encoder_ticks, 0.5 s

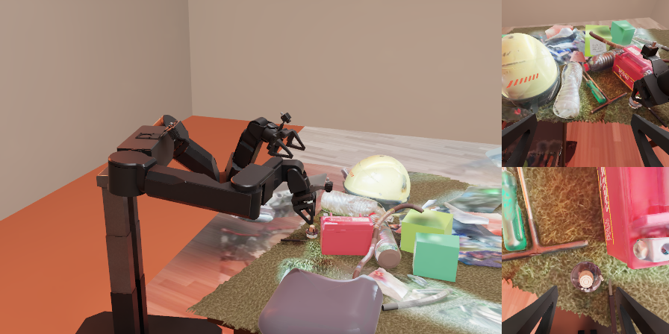R joints -85 10 88 -84 -82 -77 72, 659 -22 73, 35 -3 -94, -7 -100 0, 59. L joints 43 -24 -9 121 38 10 -88, 594 192 228, 84 -34 -42, -38 -92 0, 99. Torso joints 120. Base. Camera 675 -1691 853, -12 93 -34, 99 13 0
1086,2162,3049,1098,1119,1167,2871,59,2539,1778,1947,3420,2479,2159,1042,99,120,0,0,2048

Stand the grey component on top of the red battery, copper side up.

1161,2155,3036,1146,1129,1206,2815,68,2539,1778,1947,3420,2479,2159,1042,99,120,0,0,2048
